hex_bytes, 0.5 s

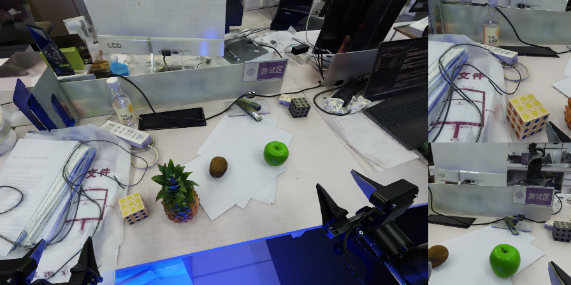R 257 397 230, -37 -4 93, 93 0 37, 88. L -289 445 122, -6 14 99, 100 -4 6, 88. Camera 603, 0 76 65, 100 0 0

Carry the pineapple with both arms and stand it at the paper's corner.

A124F8AB3DCD6DF769000A949AF988266734934000
